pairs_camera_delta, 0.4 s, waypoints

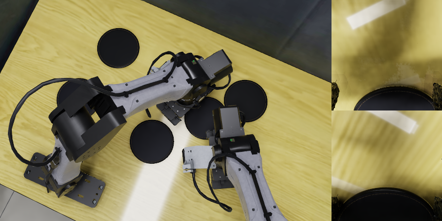R 134 126 1042, -3 20 98, -8 -98 19, 94. L 50 -21 1062, 1 21 98, 72 -68 14, 94. Camera 1059, 0 -21 -98

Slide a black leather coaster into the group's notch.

R: position x=+7 y=+0 z=-1 rotation rx=+0.0 ry=+2.0 rz=+0.5 | L: rotation rx=+0.0 ry=-0.2 rz=+0.4
